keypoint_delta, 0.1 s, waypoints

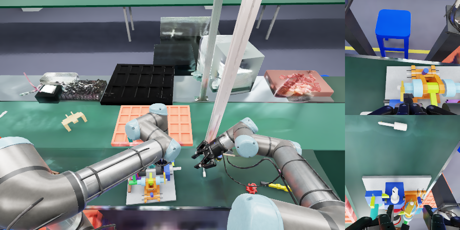R 110 811 442, -70 70 -17, 16 -7 -98, 50. L -50 828 419, 3 92 -39, -100 -1 -9, 0. Camera 974, 0 73 68, 100 0 0

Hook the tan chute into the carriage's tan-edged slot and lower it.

R500500500500499495499500504 L492481498505498496496498495
